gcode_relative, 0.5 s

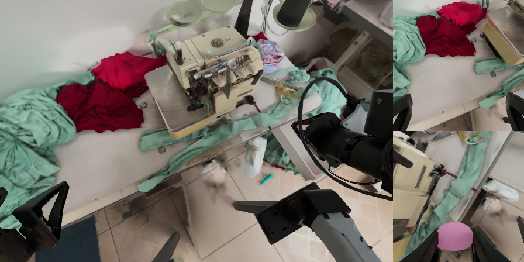R 178 -284 170, 61 -14 -78, -74 -47 -49, 33. L 259 237 273, 72 -29 -63, -34 -94 4, 98. Camera 141 6 548, 34 -15 -93, -42 -91 -1

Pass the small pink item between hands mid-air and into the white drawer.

T1 G91 G1 X-29.2 Y-109.1 Z-87.4 A-3.8 B19.1 C-21.4 S26.3
T2 G91 G1 X-0.4 Y0.0 Z-0.4 A0.1 B0.1 C0.1 S97.9
